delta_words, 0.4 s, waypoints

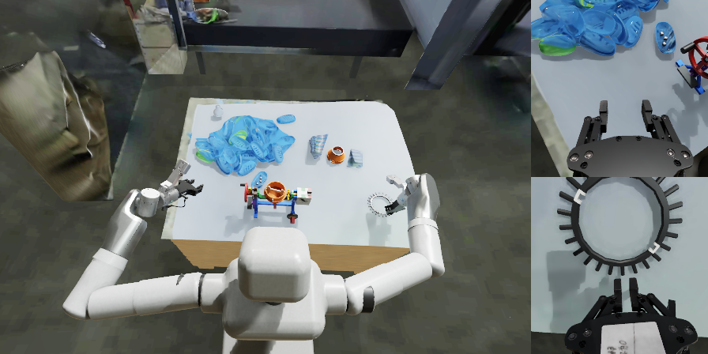R 588 1200 530, -3 100 4, 99 2 16, 9. L -281 1008 567, 40 64 65, 85 0 -52, 40. Camera 1243, 1 86 51, 100 -1 0

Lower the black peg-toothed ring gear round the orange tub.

R left 2 down 6 near 7 tipnear 2 ccw 1 tipright 2 close 1 L tipaway 0
